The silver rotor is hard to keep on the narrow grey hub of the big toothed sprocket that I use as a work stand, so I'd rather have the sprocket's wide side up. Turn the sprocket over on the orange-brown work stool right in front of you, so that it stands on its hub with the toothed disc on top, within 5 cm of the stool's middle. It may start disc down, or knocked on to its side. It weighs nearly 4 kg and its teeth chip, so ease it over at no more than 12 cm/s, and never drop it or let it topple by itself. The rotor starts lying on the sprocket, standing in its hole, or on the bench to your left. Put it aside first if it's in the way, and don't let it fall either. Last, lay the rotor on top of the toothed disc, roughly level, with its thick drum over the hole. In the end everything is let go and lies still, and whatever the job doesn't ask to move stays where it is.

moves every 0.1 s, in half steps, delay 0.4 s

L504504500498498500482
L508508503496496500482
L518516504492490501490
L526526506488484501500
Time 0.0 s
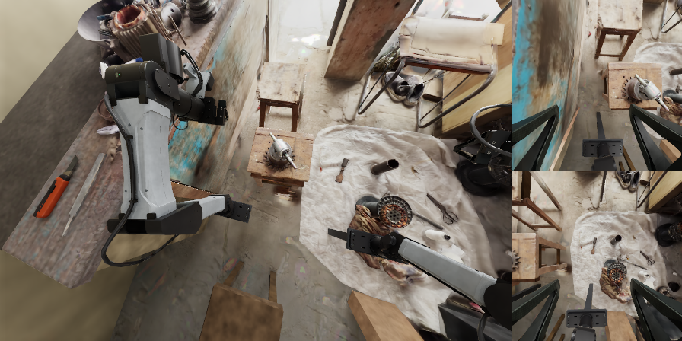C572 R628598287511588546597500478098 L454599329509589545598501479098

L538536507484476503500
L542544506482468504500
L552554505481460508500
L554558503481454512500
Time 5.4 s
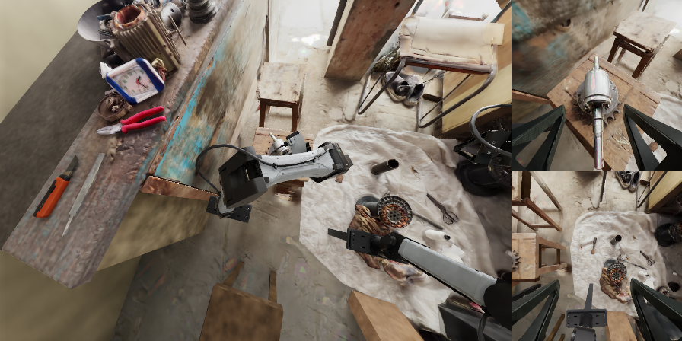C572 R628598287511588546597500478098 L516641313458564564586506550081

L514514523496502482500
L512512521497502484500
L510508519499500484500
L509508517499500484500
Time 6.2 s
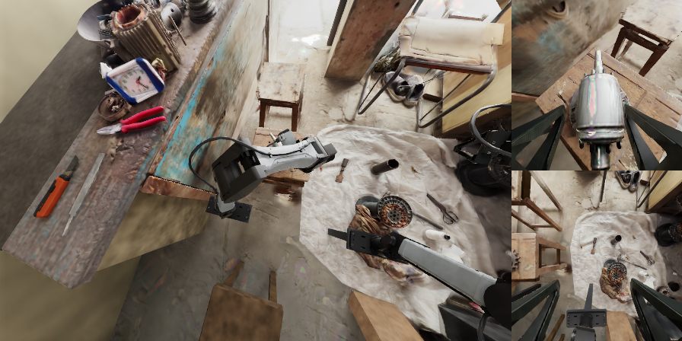C572 R628598287511588546597500478098 L511652320459569560586508551081

L509498513499500486500
L511494509499500486500
L513492507499498486500
L512492505499498486500
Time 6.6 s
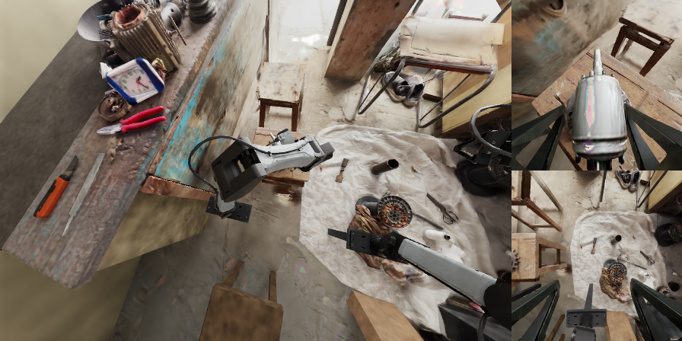C572 R628598287511588546597500478098 L510654322459569559586508551081

L512492505501498486460
L512492505501498486460
L510492505501498488460
L504492502499498492460
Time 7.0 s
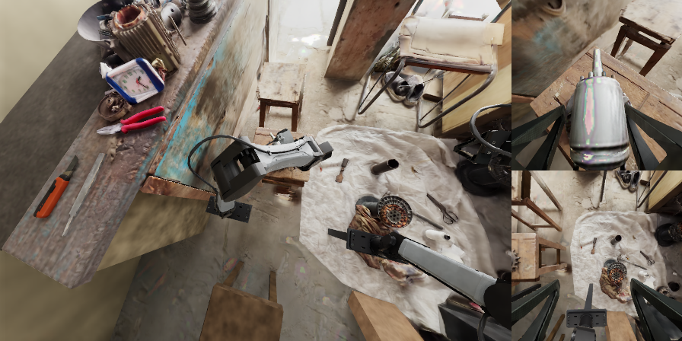C572 R628598287511588546597500478098 L510654322459569560586508550081

L504492502499498492460
L504492502499500492460
L504492502
L504494502
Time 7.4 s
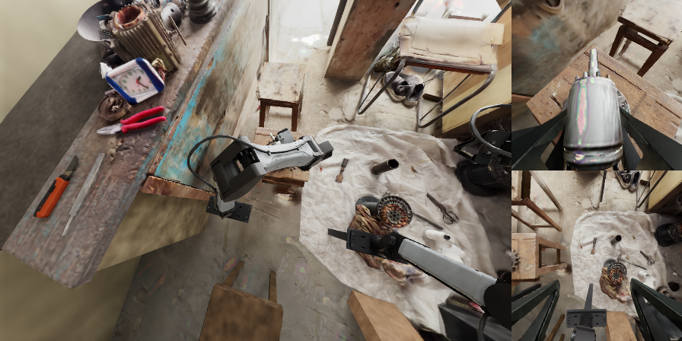C572 R628598287511588546597500478098 L511654323461570560586505551053

L504494502
L504494502
L504494502
L504494502
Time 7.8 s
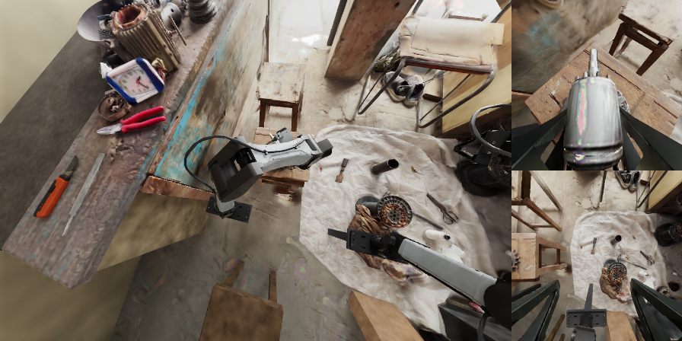C572 R628598287511588546597500478098 L511654323463572558586503551053

L504494502
L504494502
L504494502
L504494502
L502494504
L502494504
L502494502
L502472502
L502448502
L502426504
L499404506506500503490
L493384513512500505490
L487372515515500507490
